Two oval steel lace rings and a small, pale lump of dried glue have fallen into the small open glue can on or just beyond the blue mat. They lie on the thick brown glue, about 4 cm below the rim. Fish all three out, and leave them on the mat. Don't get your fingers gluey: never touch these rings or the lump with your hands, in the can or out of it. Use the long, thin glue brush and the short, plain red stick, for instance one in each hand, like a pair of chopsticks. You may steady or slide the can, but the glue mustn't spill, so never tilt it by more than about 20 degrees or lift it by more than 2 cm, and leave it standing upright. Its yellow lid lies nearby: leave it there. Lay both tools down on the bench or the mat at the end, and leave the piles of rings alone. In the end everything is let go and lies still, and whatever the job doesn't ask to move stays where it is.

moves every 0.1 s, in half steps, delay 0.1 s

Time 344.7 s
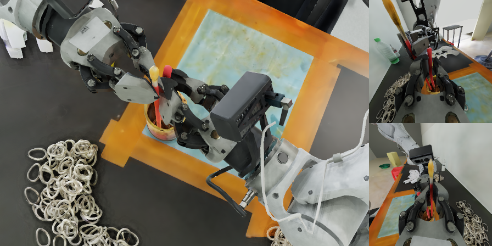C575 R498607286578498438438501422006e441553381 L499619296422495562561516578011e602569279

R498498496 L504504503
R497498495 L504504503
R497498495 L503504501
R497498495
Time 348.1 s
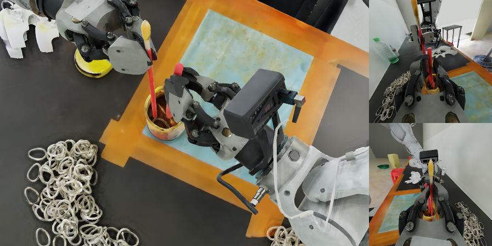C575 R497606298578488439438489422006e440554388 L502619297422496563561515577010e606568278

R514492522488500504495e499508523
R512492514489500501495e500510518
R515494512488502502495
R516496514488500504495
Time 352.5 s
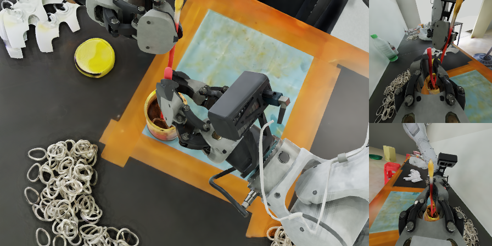C575 R504609305579484441439470426006e441558391 L500621296422500563562514577011e603568278

R501504502 L499508498
R501504502 L501506497
R500504500 L502506499
R500504500 L502506499
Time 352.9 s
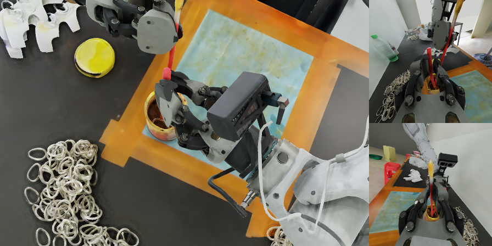C575 R504609305579484441439470426006e441558391 L499621296422500563562515577011e603568278

R501504502 L502506499
R501504502 L502506499
R501504502 L502506499
R501504502 L502506499
R500504500 L502506499
R500504500 L502506499
R501504502 L502506499
R501504502 L502506499
R501504502 L502506499
R501504502 L502506499
R501502502 L502506499
R501498502 L502506499
R500498504 L502506499
R501498506 L502506499
R500500504 L502506499
R499502503 L502506499
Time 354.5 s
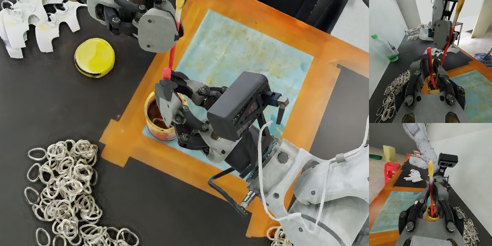C575 R504609305579485441439471426006e441558391 L499621296422500563562515577011e603568278

R501504502 L502506499
R501506502 L502506499
R501504502 L502504499
R499504503 L501504497
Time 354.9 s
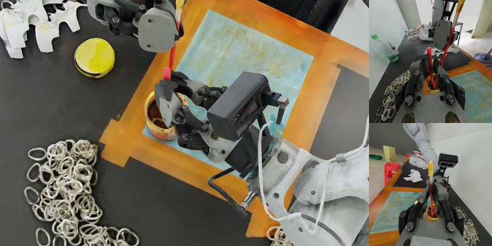C575 R504609305579484441439471426006e441558391 L499621296422500563562515577011e603568278

R499504503 L501502497
R501504502
R501504502 L501500497
R498504501
R498504501 L501498497
R499504503 L501498497
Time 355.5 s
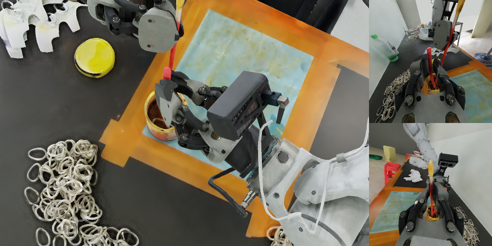C575 R504609305579484441439471426006e441558391 L499621296422500563562515577011e603568278

L500496496
L500494496
L498494496
L498492496
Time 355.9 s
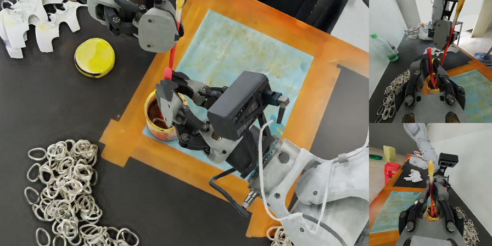C575 R504609306579484441439471426006e441558391 L500621296422501563562515577011e603568278

L498492496
L498490496
L498490496
L496490497
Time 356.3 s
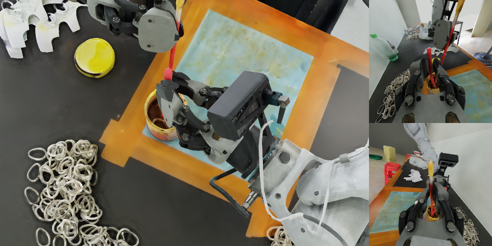C575 R504609306579484441439471426006e441558391 L500621296422501563562515577011e604567278

L496490497
L496490497
L496492497
L497494499
L499496498
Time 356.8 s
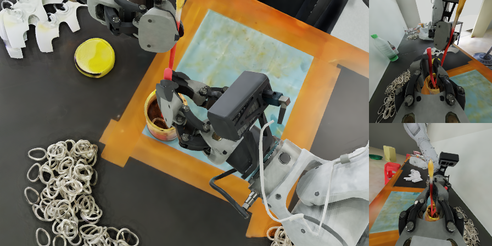C575 R504609306579484441439471426006e441558391 L500620296422501563562514577011e604567277

hold
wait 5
R497502499
R495498496
R494498492
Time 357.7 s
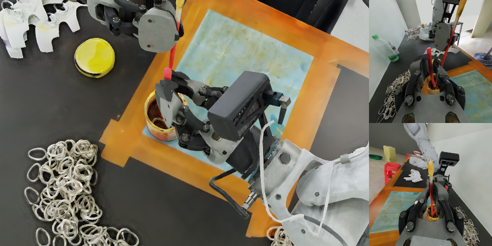C575 R504609305579484441439471426006e441558391 L499620295422500562562515577011e604567277

R493500490
R494500492
R494500492
R494500492
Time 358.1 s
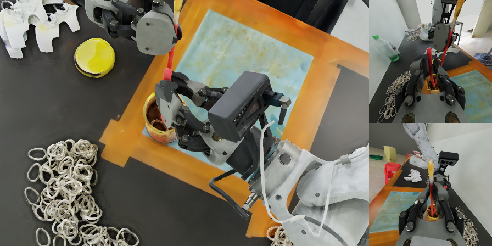C575 R503609304579484441440471426006e441558390 L499620295422500562562515577011e604567277

R494500492
R494500492
R494500492
R494500492
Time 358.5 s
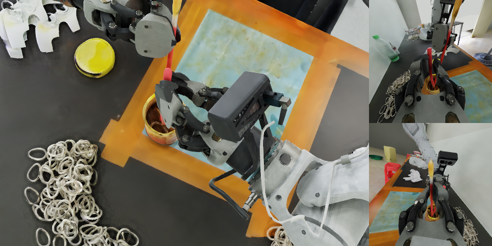C575 R503609303580484441440471426006e441558390 L499620295422500562562515577010e604567277

R495500494
R495500496
R495500498
R495500498
R496500497
R496500497
R496500497
R496500497
R496500497
R496500497
R496500497
R496500497
R497502499 L501500502
L502500504
R498504501 L505500504
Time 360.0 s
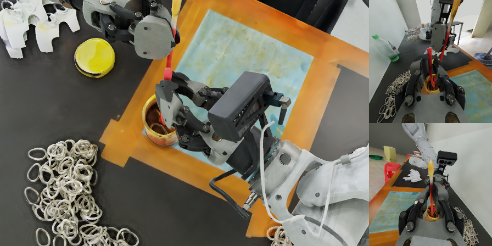C575 R503609303580484441440471426006e441558390 L499620296422501563562515577010e604567277

R501504502 L506500503
R502504504 L505504502
R502504504 L502506499
R500504504 L500508500
